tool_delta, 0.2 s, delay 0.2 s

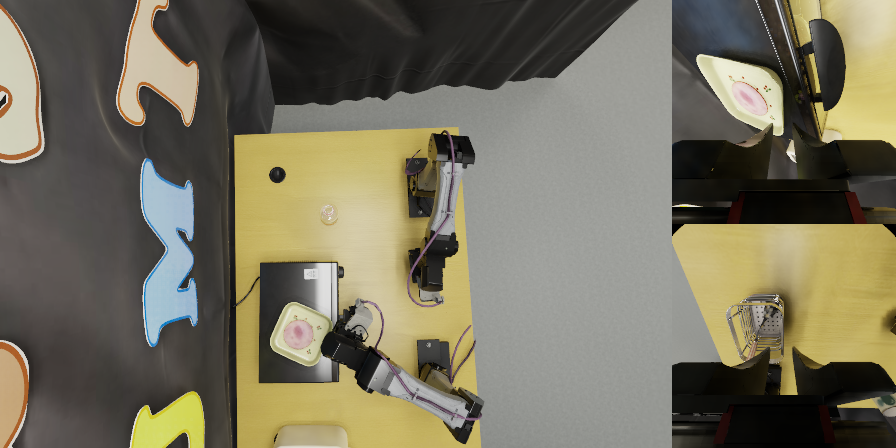R 261 1270 19, 2 96 -29, -100 0 -9, 36. L -23 1142 -222, -39 91 16, 83 42 -37, 29. Camera 1384, 0 99 11, 100 0 0

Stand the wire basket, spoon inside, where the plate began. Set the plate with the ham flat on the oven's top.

R532502427499506500501 L500524435503500500501
